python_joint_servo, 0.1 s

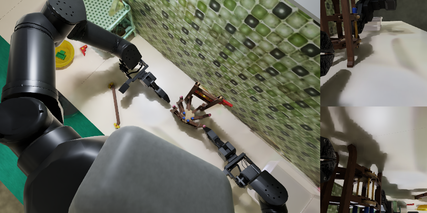R joints -18 -63 52 -99 61 -37 -6, 316 -108 47, 20 85 -50, 10 49 87, 0. L joints 108 125 55 -84 -57 -26 44, 300 113 46, -2 -94 -34, 2 34 -94, 0. Camera 160 37 851, 11 10 -99, 67 -74 0
right.servo_j([-0.307, -1.097, 0.906, -1.727, 1.065, -0.651, -0.109])
right.gripper.move(0.000)
left.servo_j([1.888, 2.177, 0.955, -1.473, -0.998, -0.451, 0.769])
left.gripper.move(0.000)

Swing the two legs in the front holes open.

right.servo_j([-0.309, -1.077, 0.911, -1.721, 1.072, -0.644, -0.097])
left.servo_j([1.898, 2.195, 0.956, -1.473, -0.985, -0.439, 0.756])
